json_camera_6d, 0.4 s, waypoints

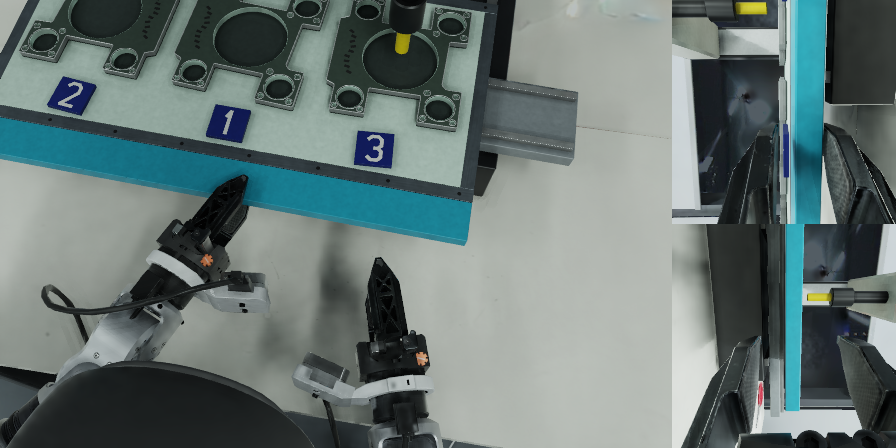R 40 51 596, -12 -91 40, -1 -40 -91, 45. L -94 -32 630, 53 -77 35, -1 40 92, 23. Camera 682, 0 -40 -92
{"right": {"position": [0.040, 0.051, 0.596], "rotation": [-0.992, 0.116, -0.044, -0.006, -0.404, -0.915], "gripper": 0.045}, "left": {"position": [-0.094, -0.032, 0.630], "rotation": [0.848, 0.487, -0.207, -0.008, 0.403, 0.915], "gripper": 0.023}}

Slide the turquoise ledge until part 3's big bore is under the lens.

{"right": {"position": [0.040, 0.051, 0.596], "rotation": [-0.992, 0.116, -0.044, -0.007, -0.404, -0.915], "gripper": 0.046}, "left": {"position": [-0.101, -0.036, 0.633], "rotation": [0.865, 0.460, -0.201, -0.006, 0.409, 0.912], "gripper": 0.046}}
